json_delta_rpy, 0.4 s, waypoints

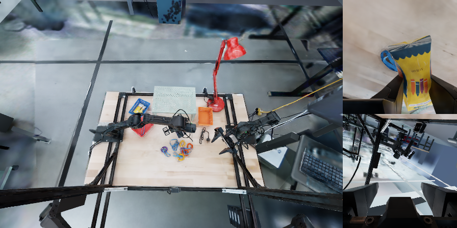R -127 -249 198, -59 81 -2, -76 -56 -32, 79. L 47 7 94, 38 10 -92, -45 89 -9, 24. Camera -307 26 1043, 43 0 -90, 1 -100 0

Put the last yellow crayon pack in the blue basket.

{"right": {"position": {"x": 0.1, "y": 0.1, "z": -0.3}, "rotation": {"roll": -0.1, "pitch": 0.0, "yaw": 0.0}}, "left": {"position": {"x": -3.3, "y": 101.0, "z": 12.7}, "rotation": {"roll": -2.7, "pitch": 3.0, "yaw": 27.2}, "grip": 0.00}}
